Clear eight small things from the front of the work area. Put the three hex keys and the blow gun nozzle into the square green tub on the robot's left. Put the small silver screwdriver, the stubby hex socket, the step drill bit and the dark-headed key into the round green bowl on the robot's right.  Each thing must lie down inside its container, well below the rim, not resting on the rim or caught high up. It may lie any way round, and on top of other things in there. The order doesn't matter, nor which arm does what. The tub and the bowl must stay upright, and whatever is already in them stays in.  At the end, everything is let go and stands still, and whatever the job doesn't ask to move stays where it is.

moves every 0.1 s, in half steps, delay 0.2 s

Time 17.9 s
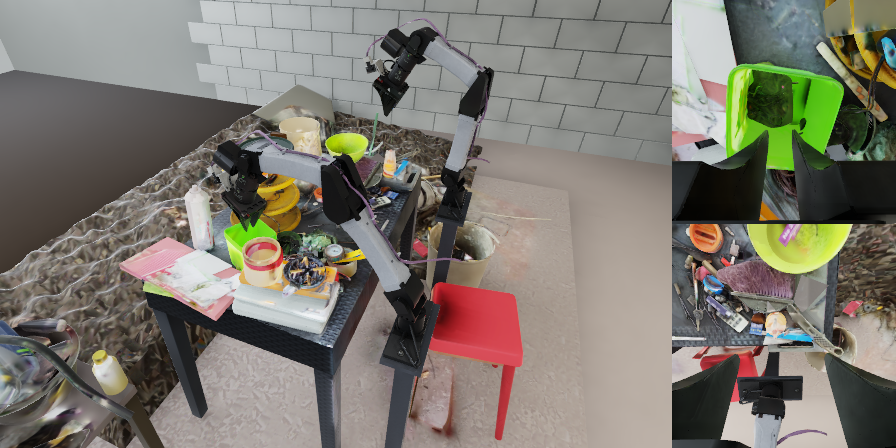C536 R544626593455587521539499592087 L434664480465589529564500577023

L620484539497558499500
L654490548498574501500
L665492549498580501500
L667500544496582502500
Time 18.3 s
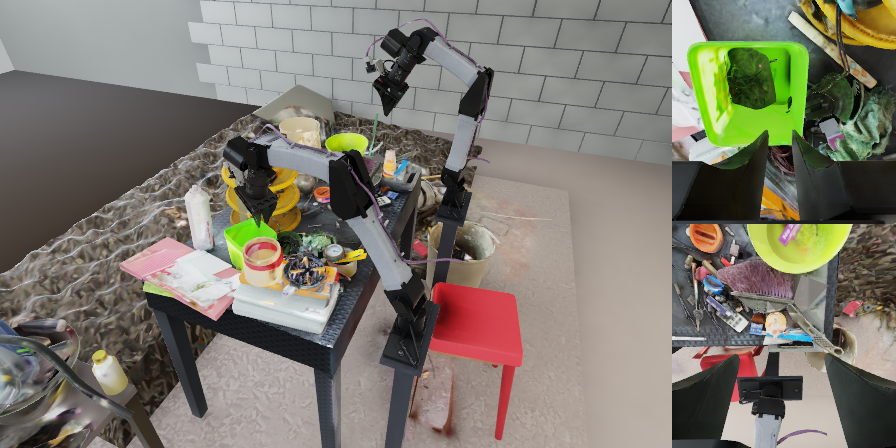C536 R544626593455587521539499592087 L451667482479593531580498560023

L663510541496582502500
L663514539495582503500
L662516538495582503500
L662516538496580505500
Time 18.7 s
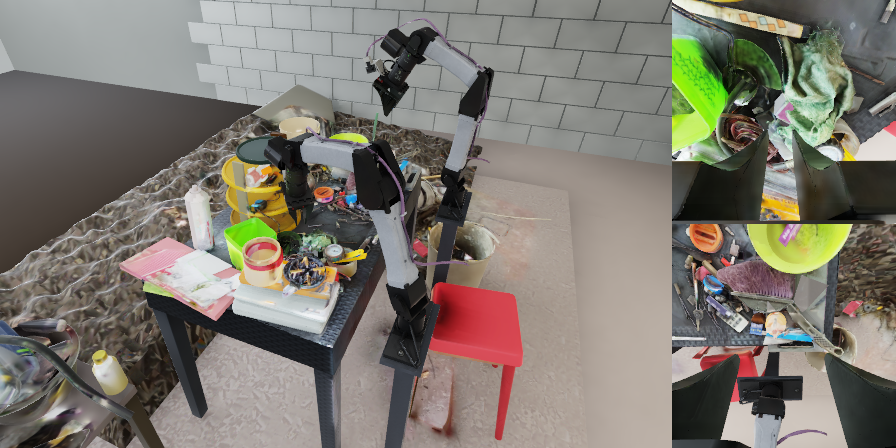C536 R544626593455587521539499592087 L478671488496595532598497522023

L661518536494578505500
L649532531490572507500
L636546526487566509500
L598558514480550513500
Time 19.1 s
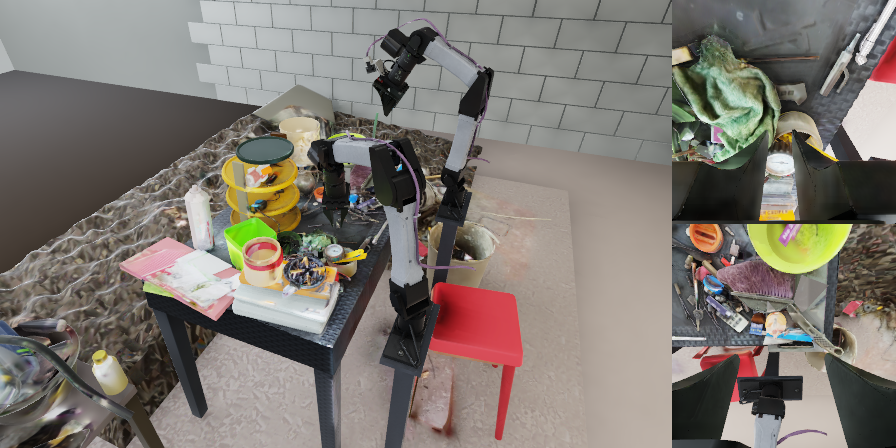C536 R544626593455587521539499592087 L509679494510597523597496474023

L564566510476536515500
L529566503476518515500
L510562497478508514500
L500536496486504512500
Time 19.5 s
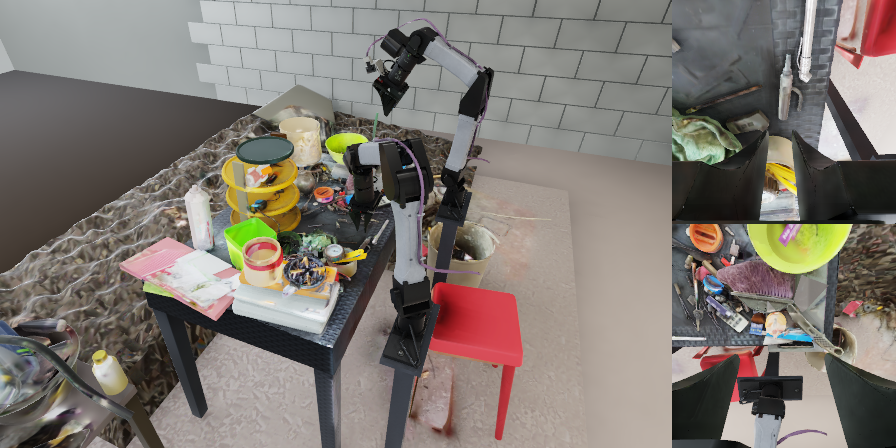C536 R544626593455587521539499592087 L520688496510599513590497457023

L501516497493502508500
L504506498497502506500
L506506499
L506504499
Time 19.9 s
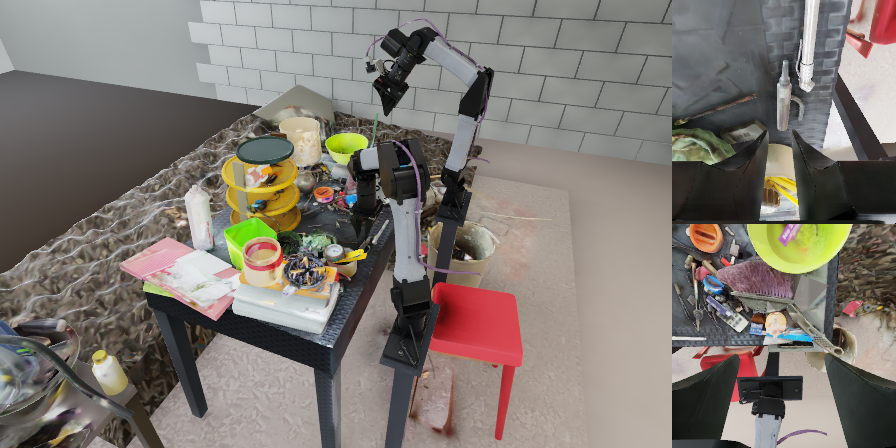C536 R544626593455587521539499592087 L519691496506600508590498456023

L506504499
L506502499
L504502500
hold
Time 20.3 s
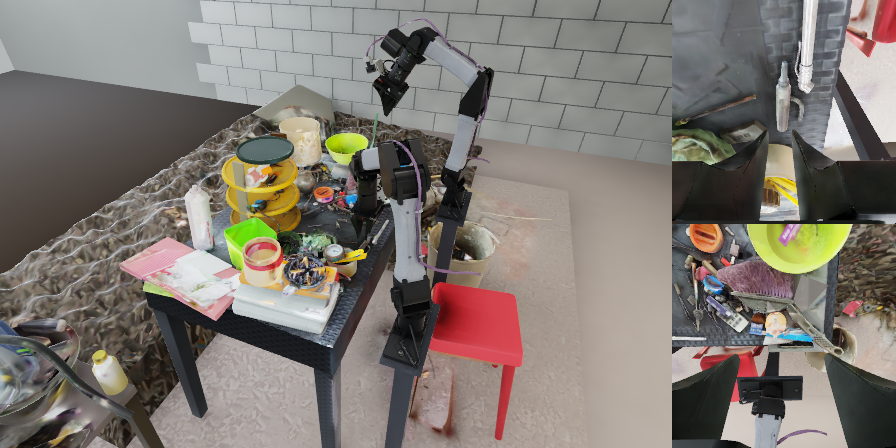C536 R544626593455587521539499592087 L519692496505600507589499455023

hold
hold
hold
L503518501
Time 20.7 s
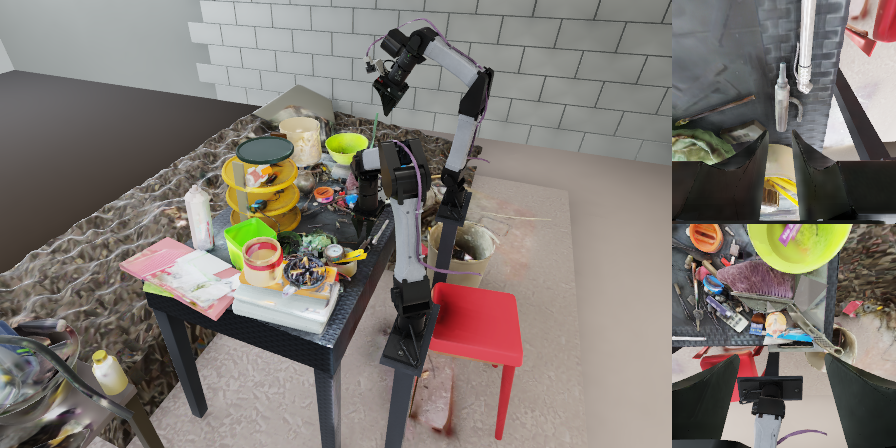C536 R544626593455587521539499592087 L520692496504600507589500455023

L504534503499504498500
L504542500
L504538498
L502528499
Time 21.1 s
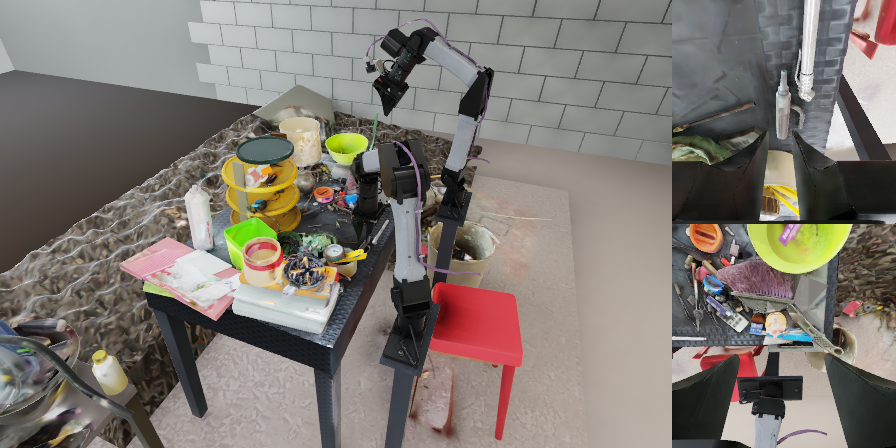C536 R544626593455587521539499592087 L520696496504600507589499455023

L503520501
L503512501
L503504501
hold
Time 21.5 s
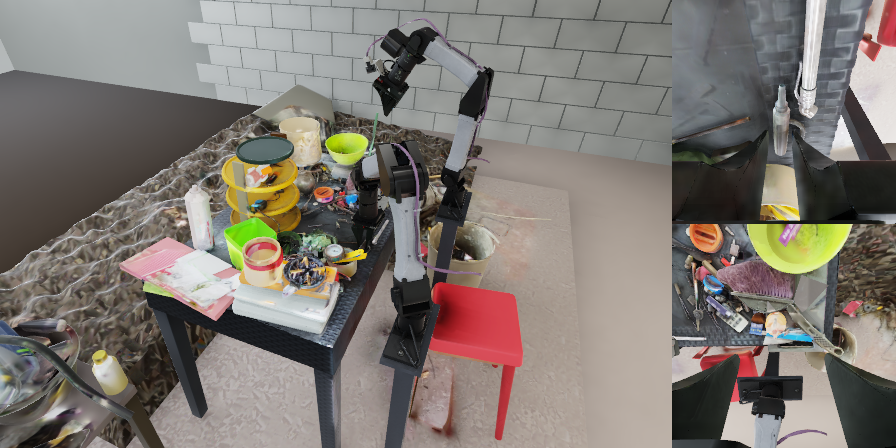C536 R544626593455587521539499592087 L520700496504600506589499455023

hold
hold
L501502502502502499477
L501504502502502499477
L501504502502502499487
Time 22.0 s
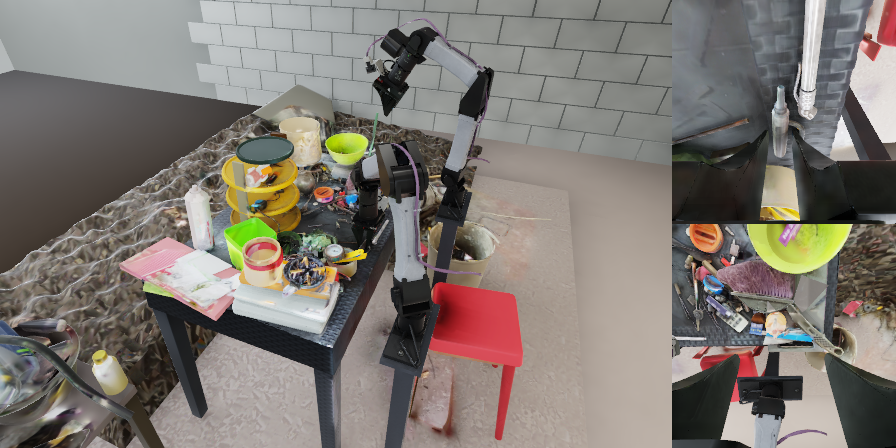C536 R544626593455587521539499592087 L520700496504600506589499455014

L501504502502502499487
L501504502502502499487
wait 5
L503482501
L502462499
L501414502511502494490
L498368510522502491490
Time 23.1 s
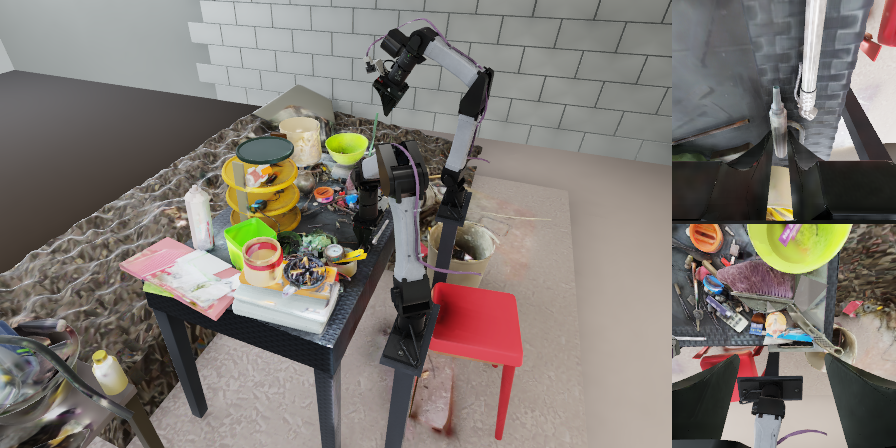C536 R544626593455587521539499592087 L520700495505600505589498455014

L483328529540498490490
L472312533547492491490
L433334515543476491490
L405362500537464492490
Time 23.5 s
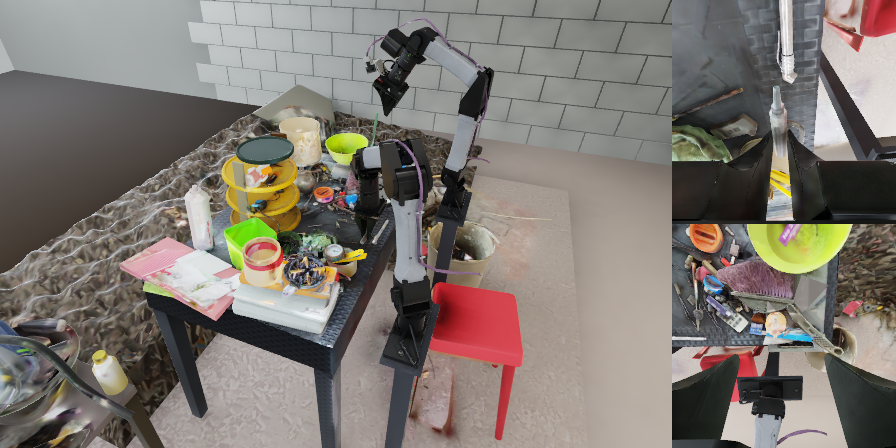C536 R544626593455587521539499592087 L519679494510599514590497456013

L370398484529450496490
L353416477527442500490
L346432472522436500490
L342448469520432499490
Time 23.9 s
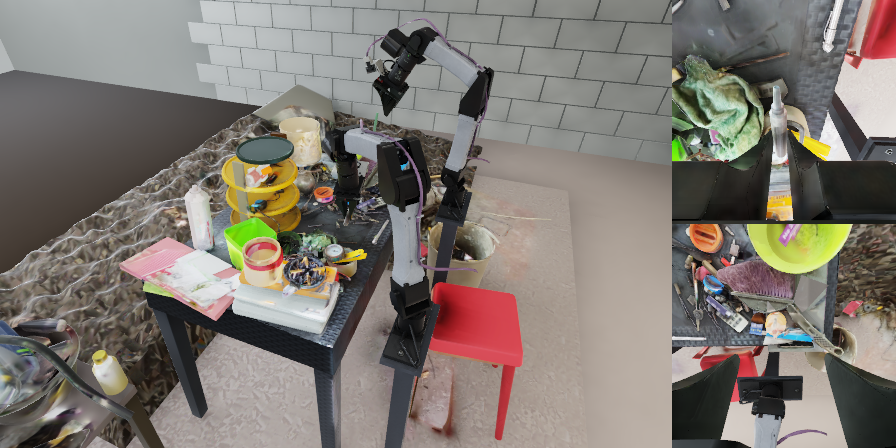C536 R544626593455587521539499592087 L497666491506596528598499482013

L341464468515430499490
L342470465513430500490
L339466464514428502490
L339462460513426502490
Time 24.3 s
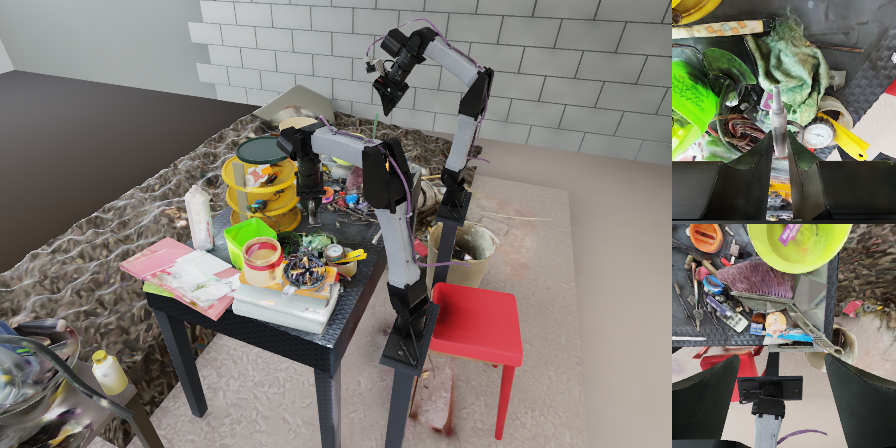C536 R544626593455587521539499592087 L474664486496594533599500514013

L345466459511428503490
L353472459510432506490
L383500466506444503490
L408524471504454503490
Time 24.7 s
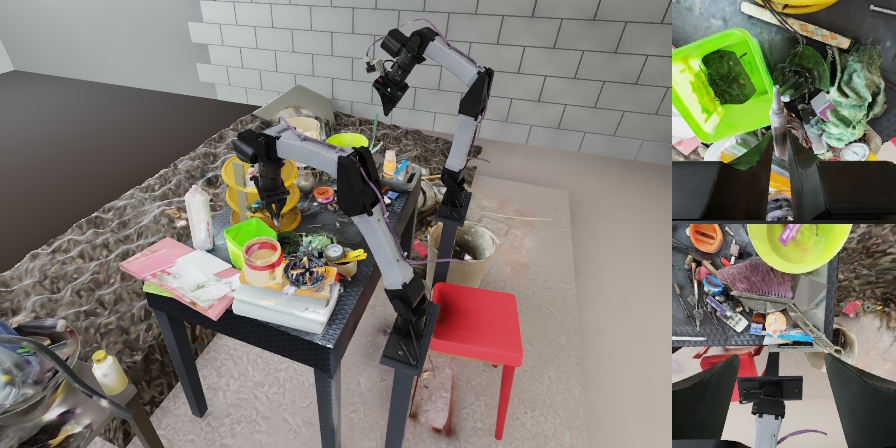C536 R544626593455587521539499592087 L448662481483593533588499548013

L445566477497468499490
L463592485495478498490
L486606482490486494490
L494606480489490492490
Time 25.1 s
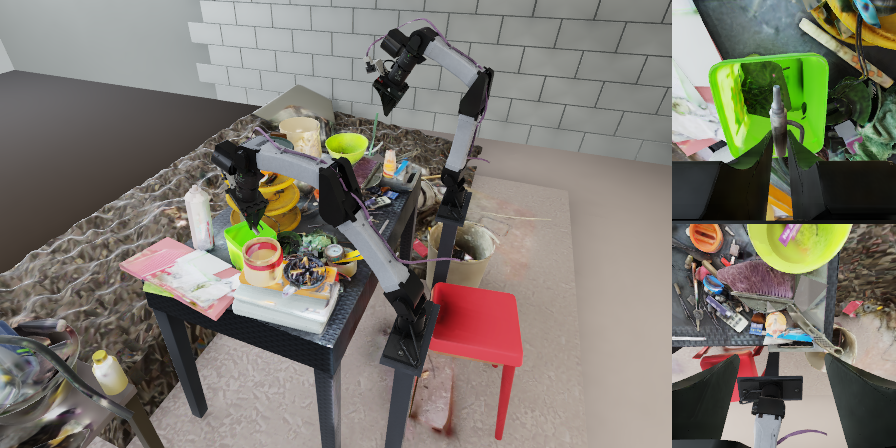C536 R544626593455587521539499592087 L437673479477593530578499562013

L496584484492492493490
L497566486493494495490
L494540489495494498490
L493524490497494499490
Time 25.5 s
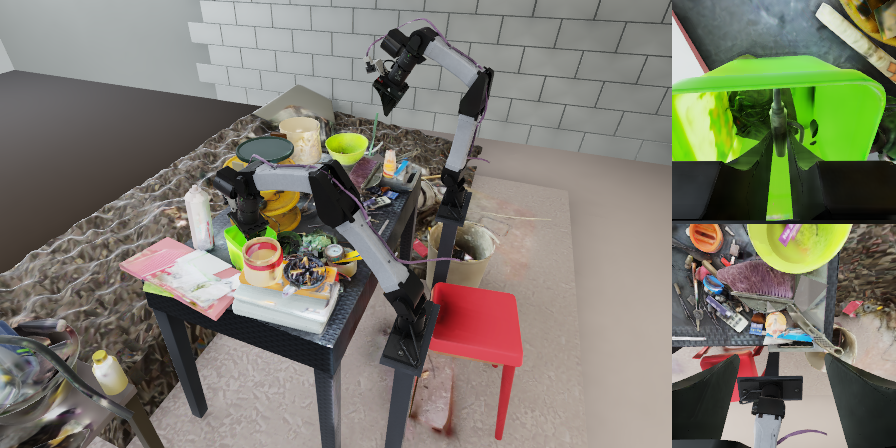C536 R544626593455587521539499592087 L437690478481595524577499564013

L491512491
L491504491
L492500493
L492498493
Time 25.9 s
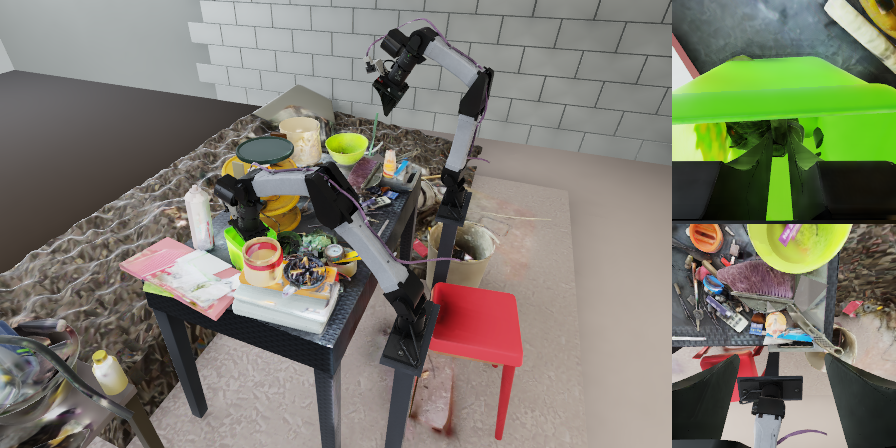C536 R544626593455587521539499592087 L437693477482596523577499564013

L492498493
L492498493
L493498495
L495498494
L495498494
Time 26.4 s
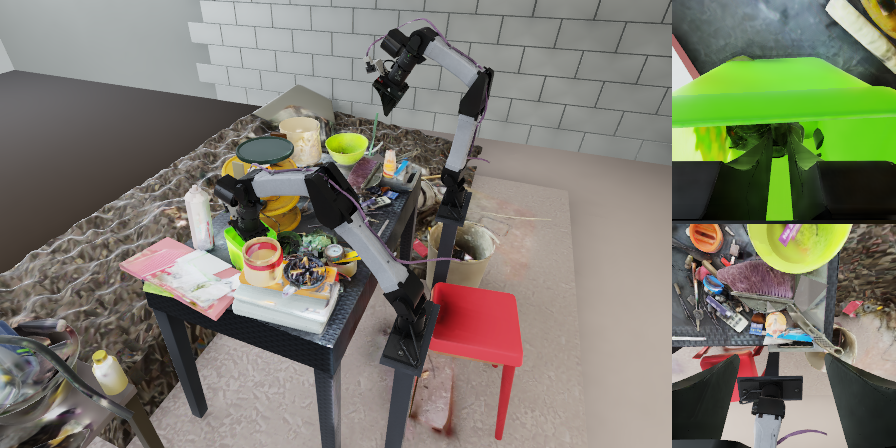C536 R544626593455587521539499592087 L437693477482596523576499565013

L495498496
L495498496
L496498497
hold
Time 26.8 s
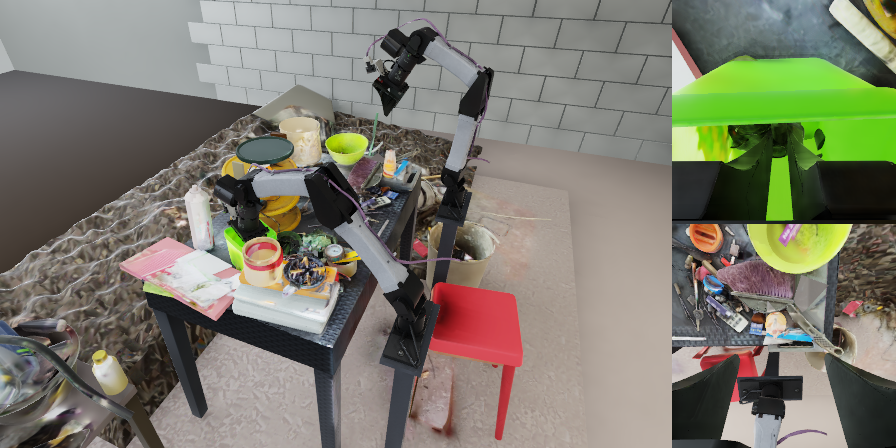C536 R544626593455587521539499592087 L437693477481596523576499566013

hold
hold
hold
R493514483500500500460 L500498500500500500514
R488530468500500500460 L498498501500500500509
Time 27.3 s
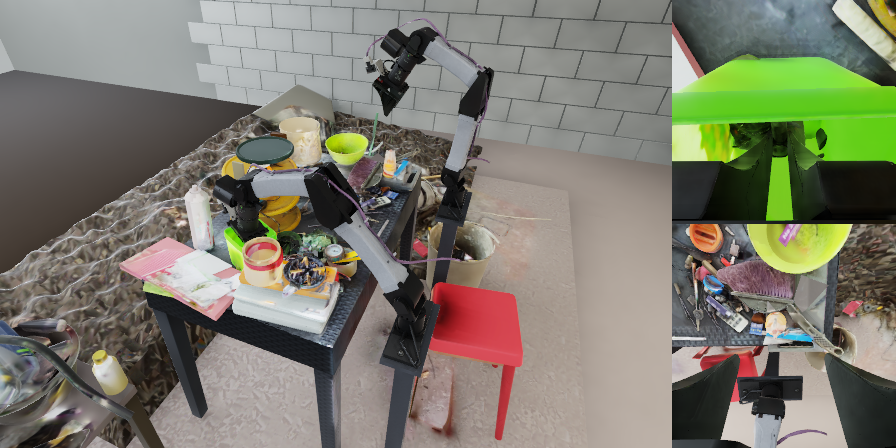C536 R543627593455587520539499592078 L437693477481596523575499566014

R478554437499502498468 L498476501502500504507
R475566418500504500489 L498454501
R472578404500508500493 L498414501506500508500
R473586401500512500500 L495378503511500512500
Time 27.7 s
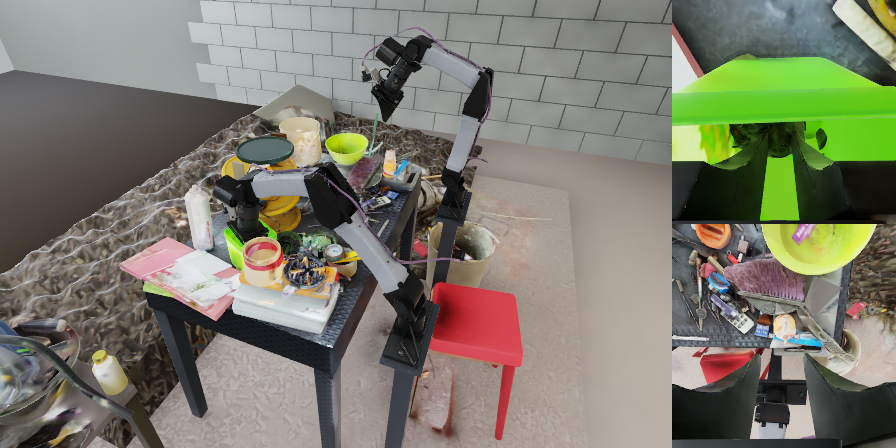C536 R539635584455588517534499594038 L437692476482596522575499566022

R472590399500516500500 L495348503515500515500
R472592402500518500500 L494318505519502519500
R471590405500520500500 L504318500523502522500
R467590407501520502500 L518334491522502520500
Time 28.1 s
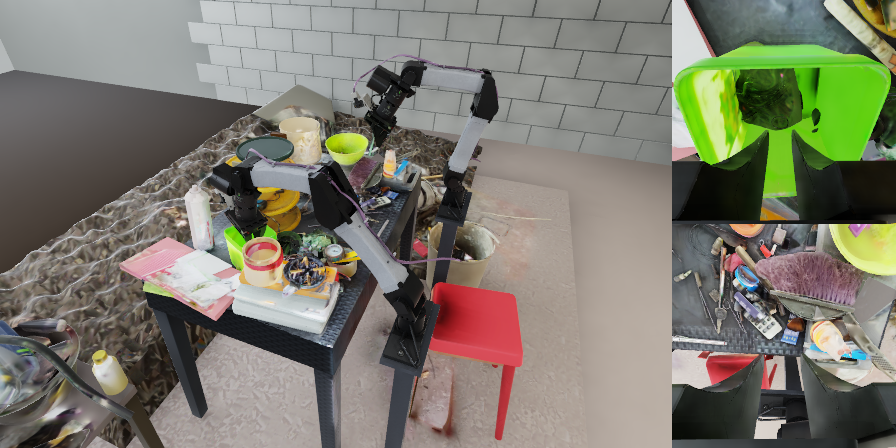C536 R532653562455588516532499595037 L436674476479595525575499566022

R464600408500518500500 L539372475516502514500
R466608409501518497500 L545396470514504513500
R474612424500516496500 L549426468511504508500
R477612435499516494500 L542448476507506505500
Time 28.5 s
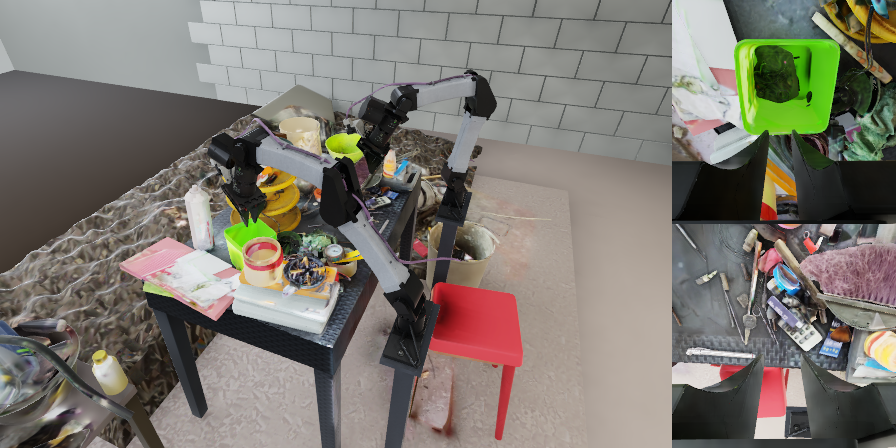C536 R525670545456588516534500594037 L440656471472591530574500567022

R488602459501514493500 L529470487505506502500
R492590472501512493500 L521482496504506503500
R499568489502510495500 L517484498504506503500
R501552497503508496500 L515478499505506504500
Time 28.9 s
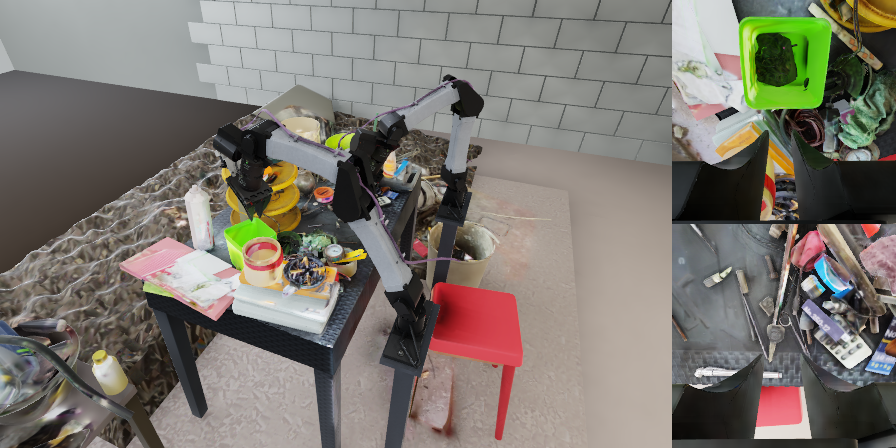C536 R522685537460590516537500593037 L443654469472591531574499567022

R503532501 L513474500505506504500
R503518501 L513472500505504504500
R503510501 L512476501505504504500
R503506501 L509488500
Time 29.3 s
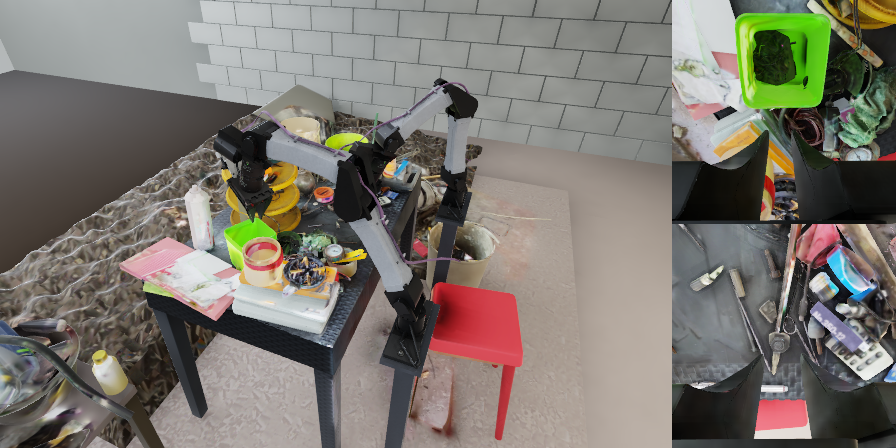C536 R522691537462591517539499592037 L443653469472590532575500567022

R503508501 L504498500
R503508501 L498506501
R501506502 L498506501
R501504502 L498506501
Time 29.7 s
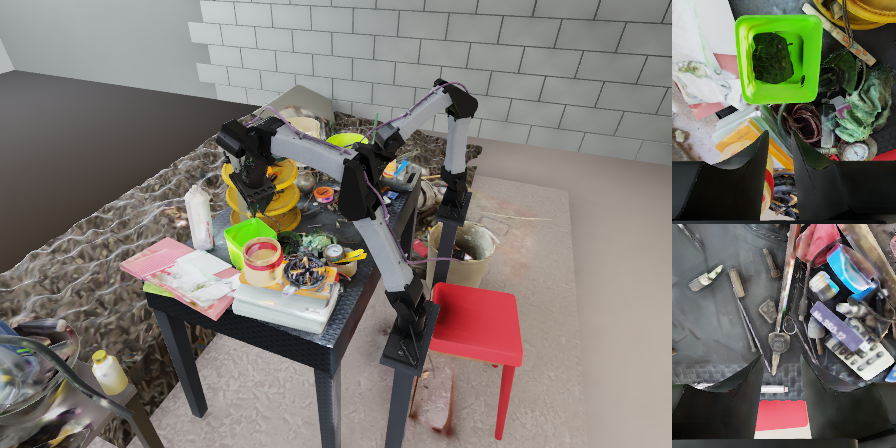C536 R522691537462591518540499592037 L445650469471589534575500566022

L498506501
L498506501
L498506501
L498506501
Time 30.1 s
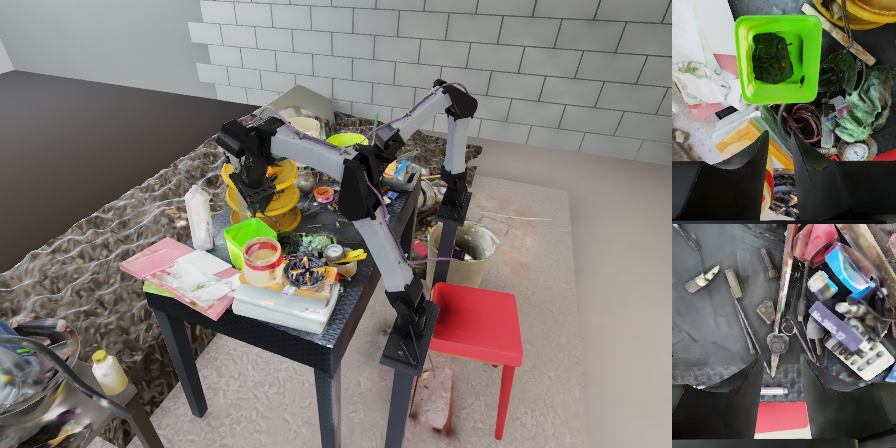C536 R522692537462590519540498591037 L445650469471589534576500566022

L498506501
L498506501
L498506501
L500506500
L500506500
L500506500
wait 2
R500504496497502499500
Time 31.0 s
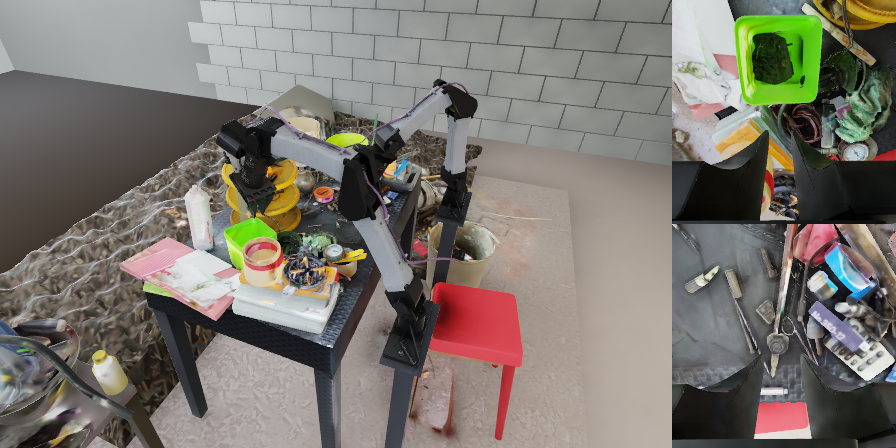C536 R522692537462591519541498591037 L445650469471589534576499566022

R497510490497504499500
R498526492
R499536494
R504540498
R504536500
R504526500
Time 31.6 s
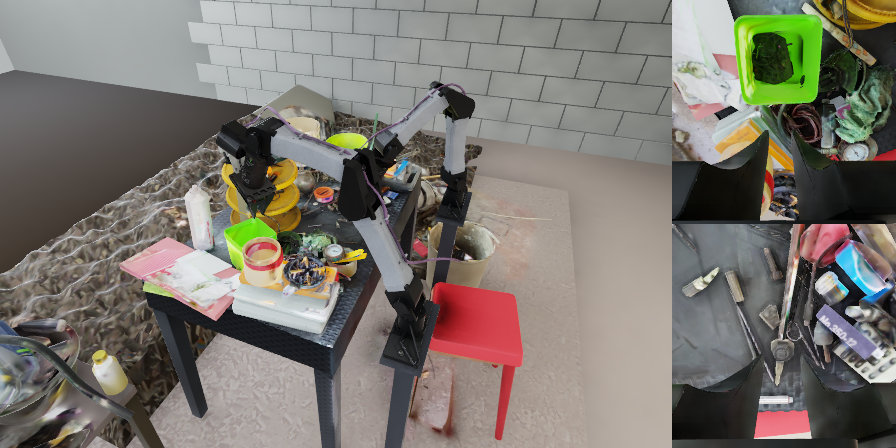C536 R521697536462591519542499591037 L445651469471589534576499566022

R503520501
R502510499
R500504500
hold
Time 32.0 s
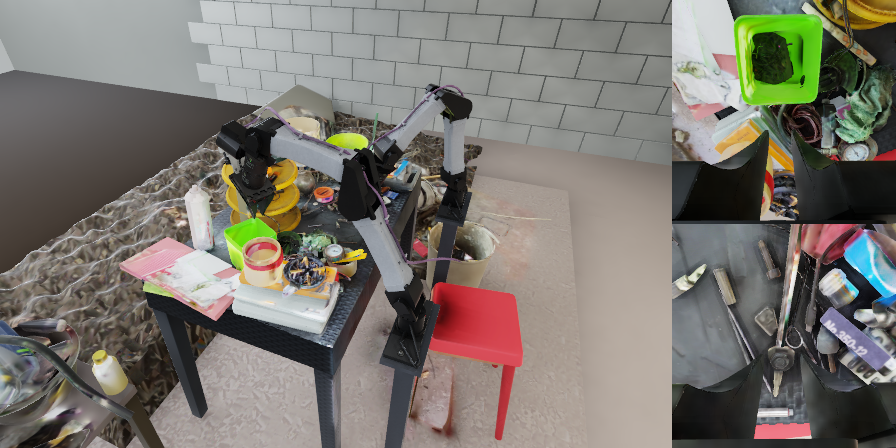C536 R522701536462591519542498591037 L445651469471590534576499566022

hold
hold
R499502498500500500463
R499506498500500500463
R499506498500500500475
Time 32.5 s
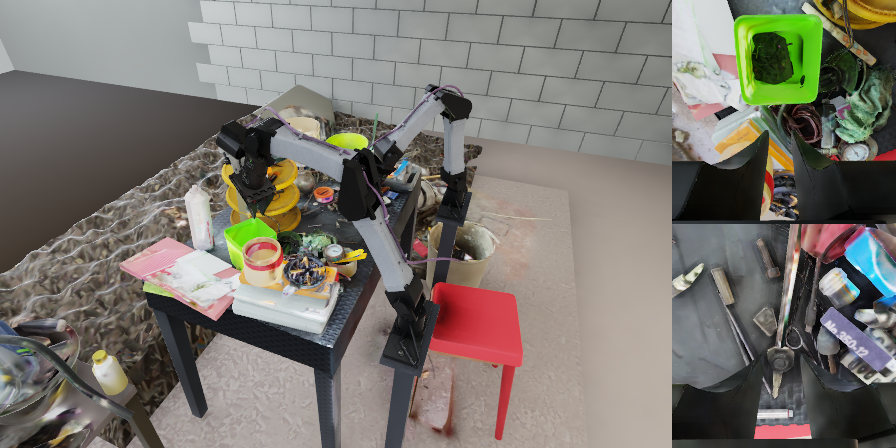C536 R522701536462591519542498591025 L445651469471590534576499566022

R502506499500500500475
R503506501502500499475
R505506502
R505506502
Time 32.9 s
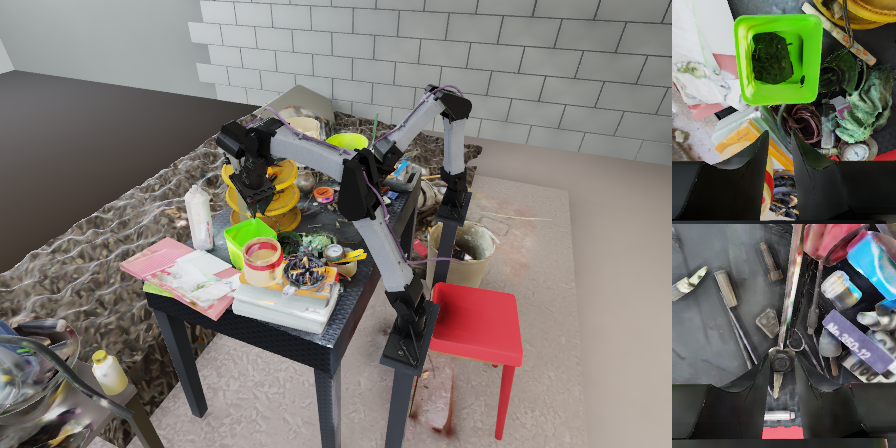C536 R521701536461590519542499591025 L445651469471590534576499566022

R505506502
R505506502
R505504502
R505506502
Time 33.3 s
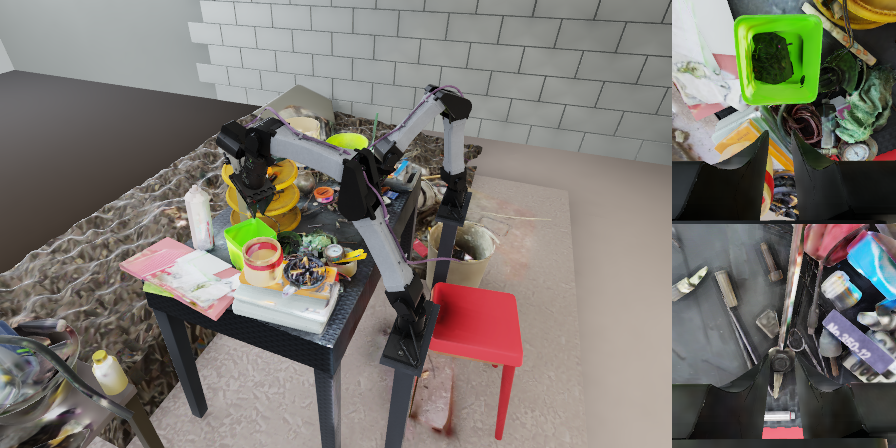C536 R521701536461590519542499591025 L445651469471590534576499566022

R504504500
R509484500
R512464498
R507418496500500504490
R495374494500500513490
R466338509497502524490
R449320527496502531490
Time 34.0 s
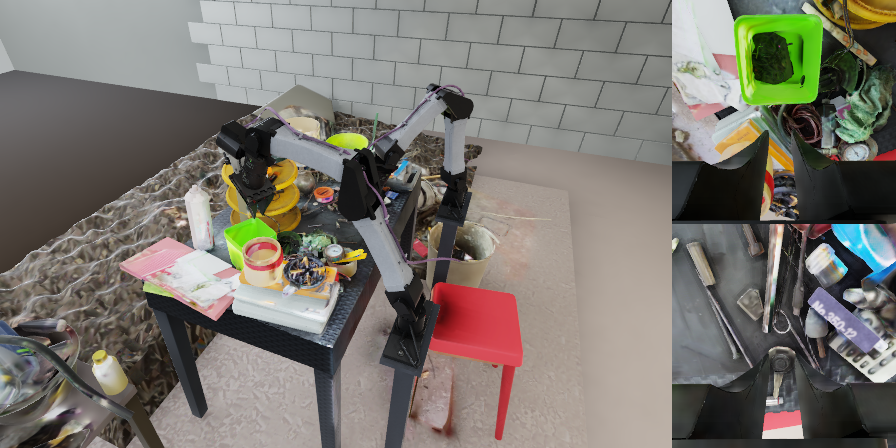C536 R529698537470593523541491591025 L445651469471590534576499566022

R449336572497504524490
R454354612499504519490
R457374635498500513490
R461384638497496511490
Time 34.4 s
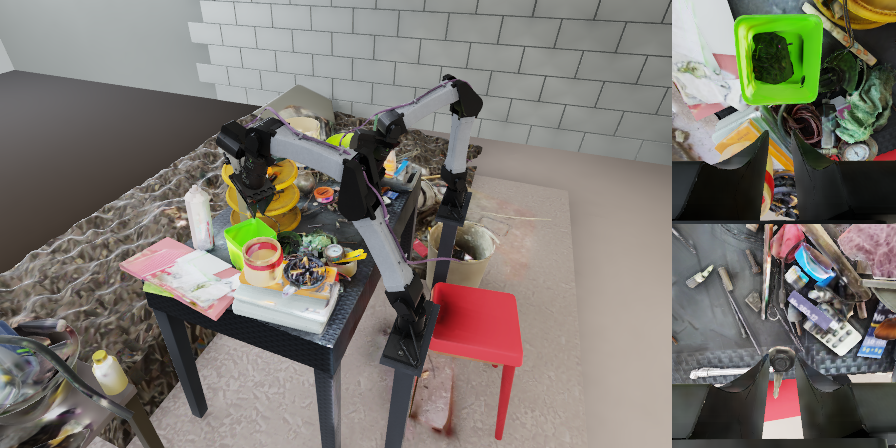C536 R523676546465591524547495588025 L445651469471590534575500566022

R459396638498492513490
R456410640498490513490
R455432643500490509490
R453444644502490508490
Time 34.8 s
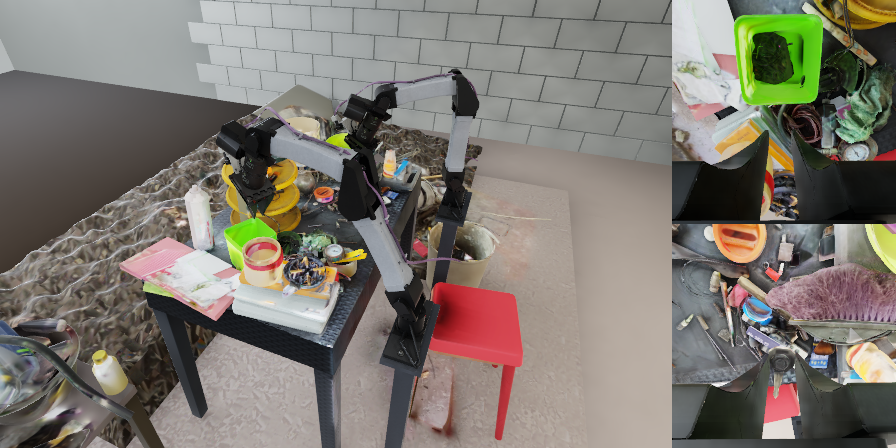C536 R517663575464590525553498585025 L445651469471590534575500566022

R451450645503490510490
R451452648504490512490
R450460643505492513490
R452468638506492515490
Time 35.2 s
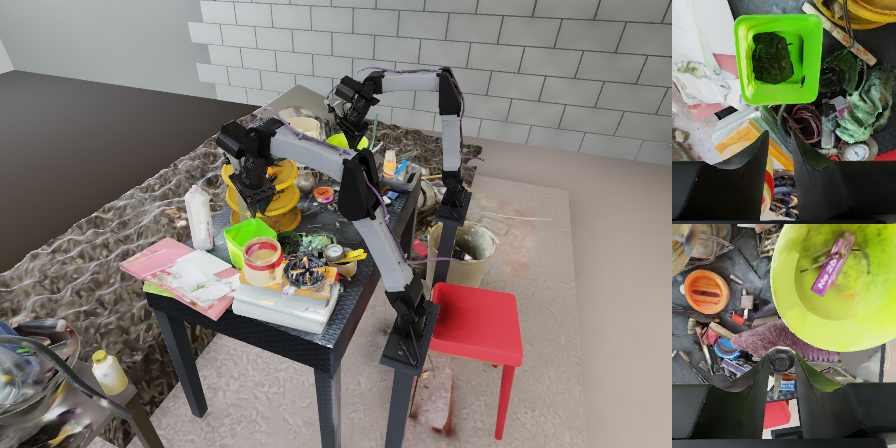C536 R510660597464590526555498583025 L445651469471590534575500566022

R461498611505492513490
R467522589505492513490
R477546555504492512490
R488564529502492508490
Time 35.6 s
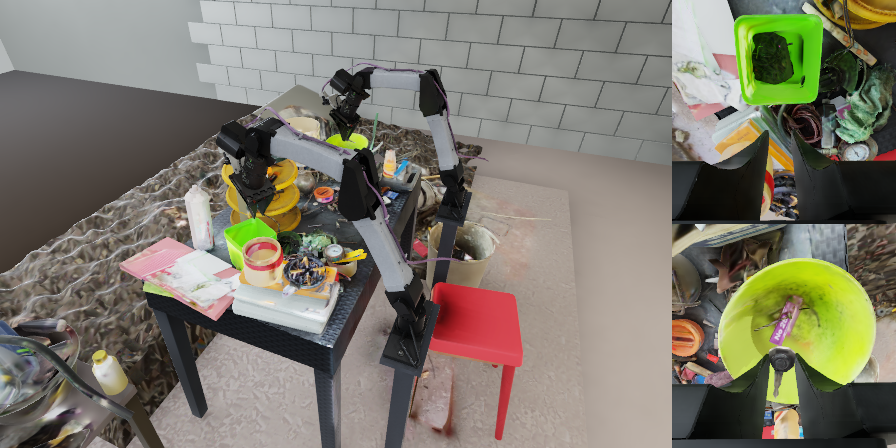C536 R503665619461587529557498582025 L445651469471590534575500566022

R502564508499492503490
R505552504498494501490
R501526506499494503490
R500512509500496504490
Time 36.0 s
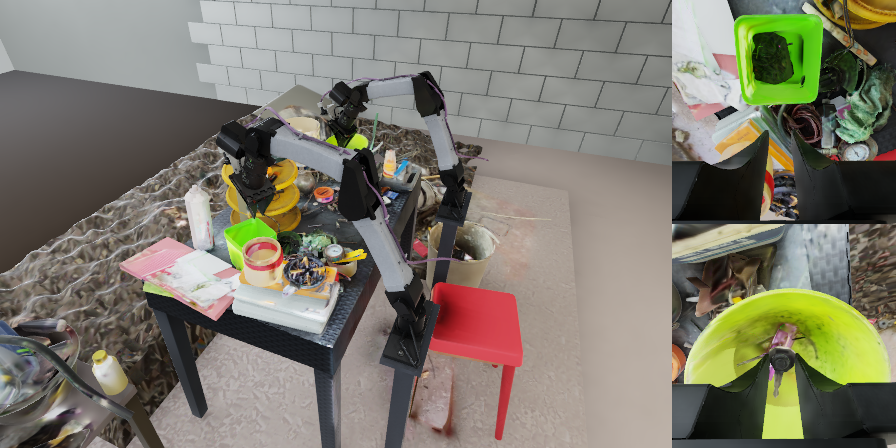C536 R503677620460587528555499583025 L445651469471590534575500566022

R498500510502496504490
R498490510502496504490
R498484510503496505490
R497484511501496506490
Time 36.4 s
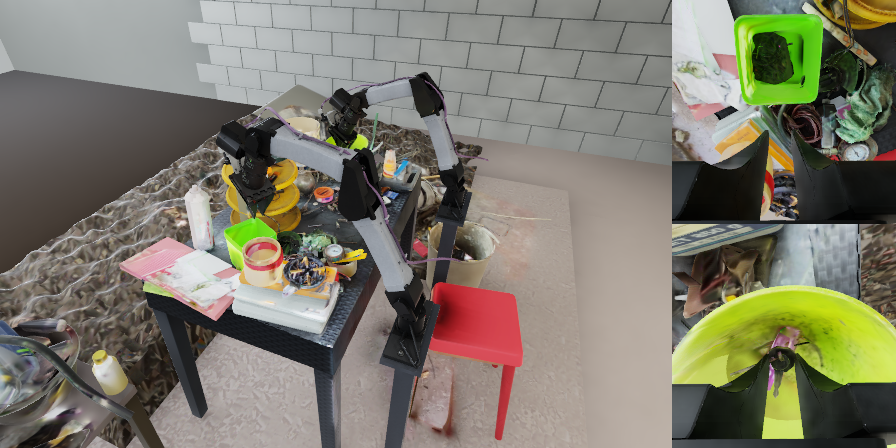C536 R503681620460588528555499583025 L445651469471590534575500566022

R498484510501496506490
R497482511501496506490
R497482508503498505490
R496482505
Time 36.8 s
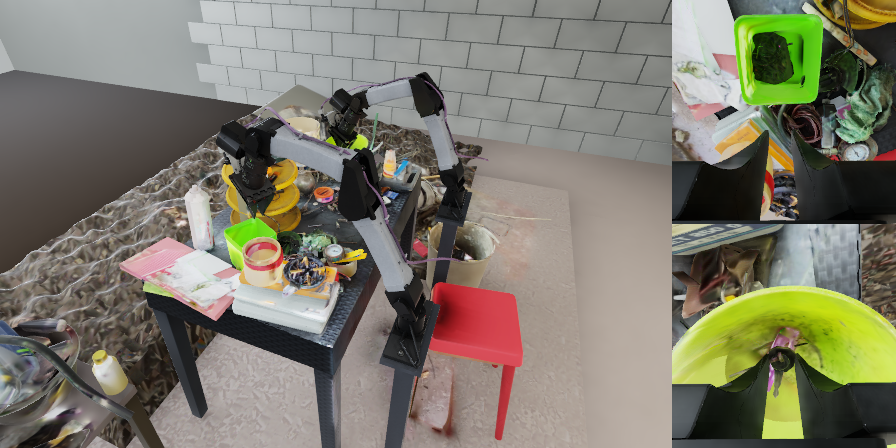C536 R503681620460587527555499584025 L445651469471590534575500566022

R495482503
R496484502
R496484502
R497484504
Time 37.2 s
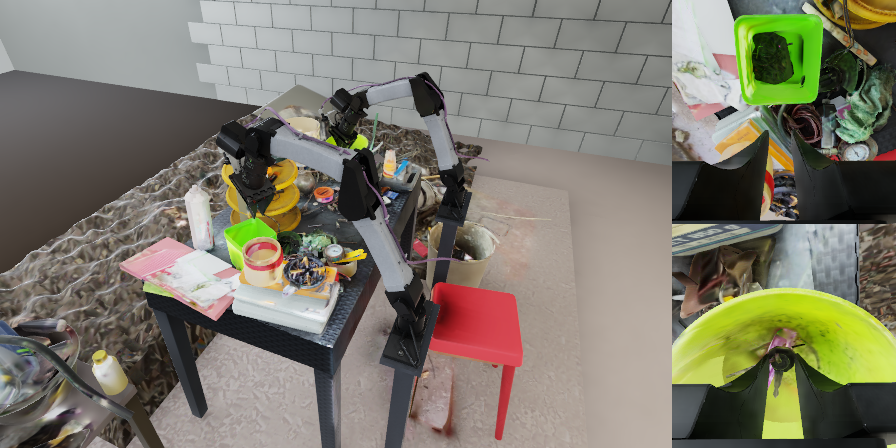C536 R503681621459587527554499584025 L445651469471590534575500566022

R497484504
R497486504
R496486502
R496486502
R496490502
R496492502
R498496501
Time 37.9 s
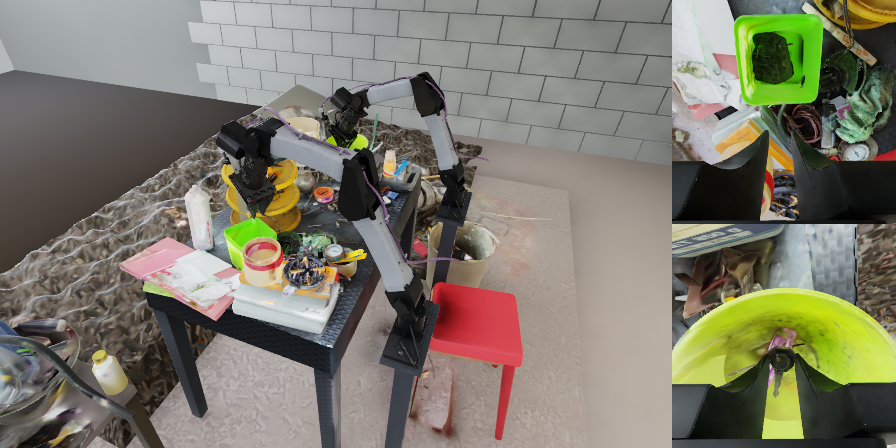C536 R503680621458587527554499584025 L445651469471590534575500566022

hold
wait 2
R500500500500500500514
R500500500500500500510
R500500500500500500508
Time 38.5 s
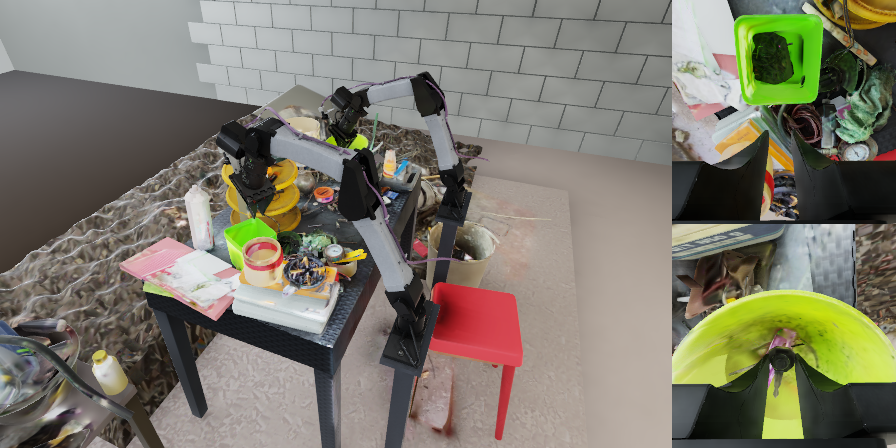C536 R503679621458586528554499584026 L445651469471590534575500566022

hold
hold
hold
R500474500
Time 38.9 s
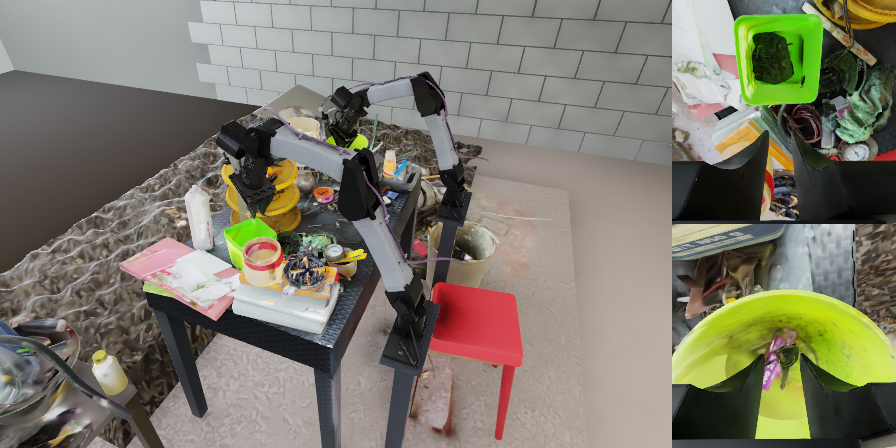C536 R503679621458586528554499584035 L445651469471590534575500566022

R500450500499500498500
R501414493498498496500
R502394486
R507410458499498498500
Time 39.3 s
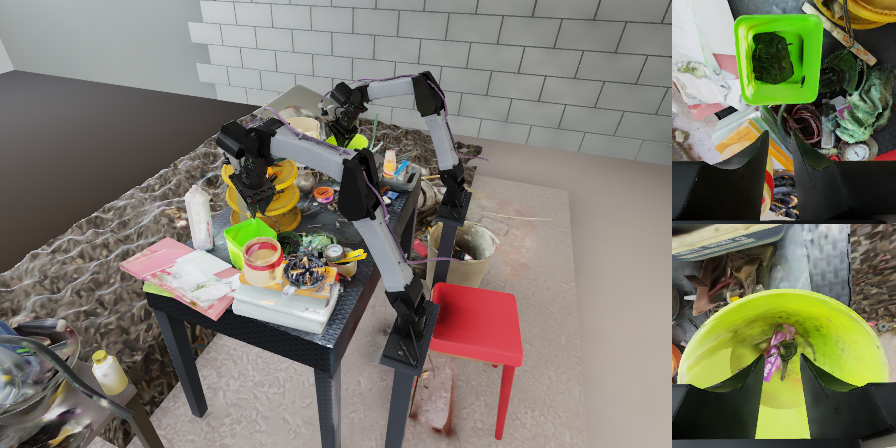C536 R503671620459587527554499584035 L445651469471590534575500566022

R516436431496496497500
R528474384494494492500
R532492357496494493500
R543514340494500489500
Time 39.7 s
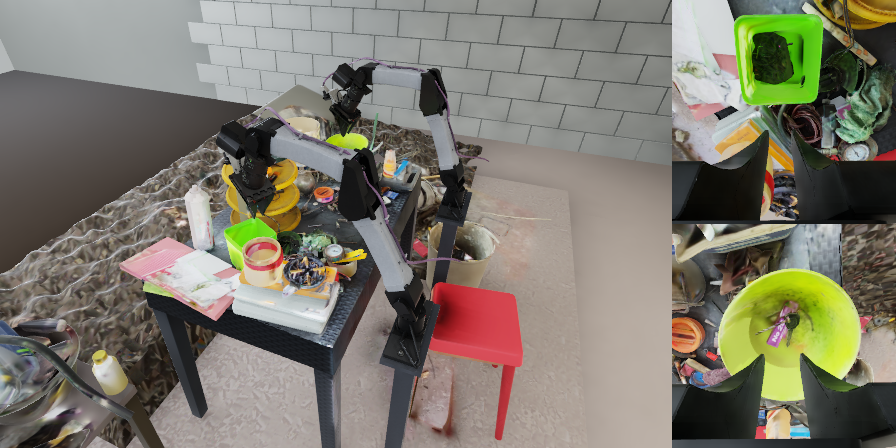C536 R505655612458587525551500586035 L445651469471590534575500566022

R546532341494506488500
R534548345492522484500
R526558347493534481500
R511570352493554481500
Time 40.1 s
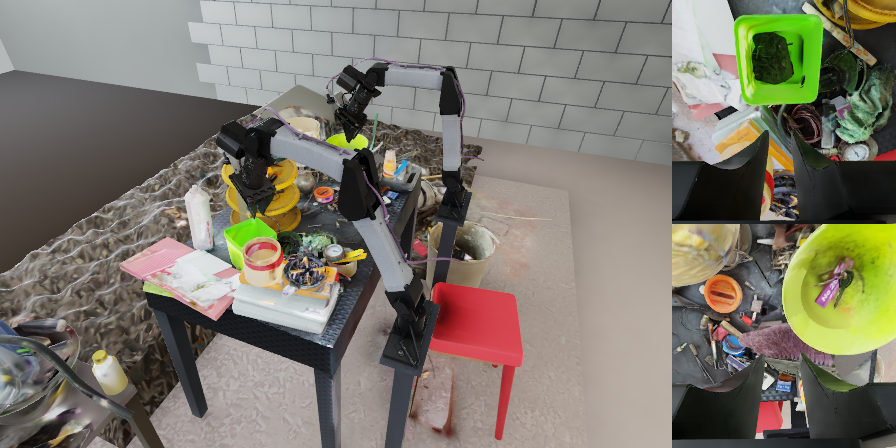C536 R510654580458588521548501588035 L445651469471590534575500566022

R500576358493568481500
R481586368491586482500
R459594373491598482500
R444596376491606487500
